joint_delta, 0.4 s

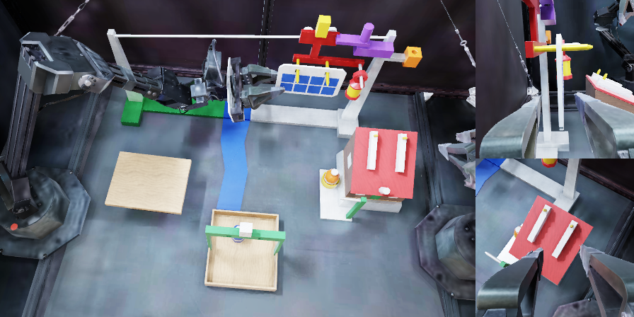R joints 21 -58 41 -46 92 70, 106 -319 291, 61 41 -68, 56 -83 0, 33. L joints 43 34 20 36 -78 -22, 283 -34 184, 9 -95 29, -100 -9 2, 30. Camera -230 25 838, 44 2 -90, 9 -100 2

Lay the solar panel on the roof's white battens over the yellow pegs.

R500500500500500500501 L500500500500500500476
